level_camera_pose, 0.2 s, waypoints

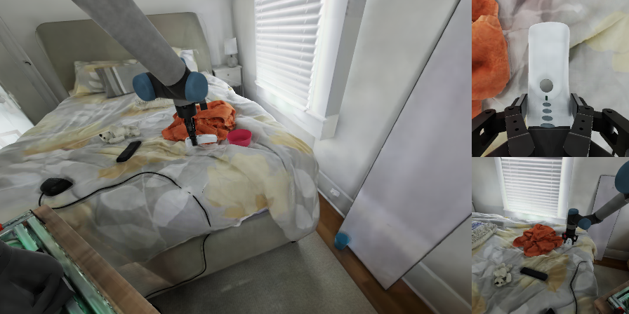R -208 371 673, 1 100 -1, 24 -1 -97, 53. Camera 452, -5 58 81, 100 8 0
R448593418501600499524499403053

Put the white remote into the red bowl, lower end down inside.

R464585424521598504523499403013
